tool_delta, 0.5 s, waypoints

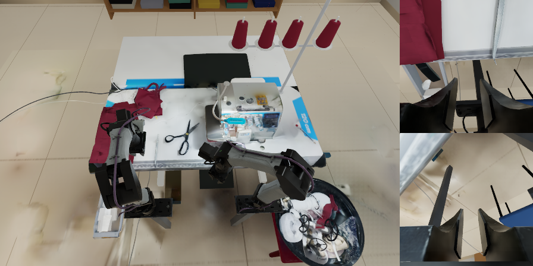R 92 915 292, 7 99 8, 79 -1 -61, 24. L -273 871 401, 3 97 22, 100 -3 -2, 35. Camera 971, 1 86 51, 100 -2 0

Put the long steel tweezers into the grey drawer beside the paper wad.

R500500500500500500501 L567560528504498494507
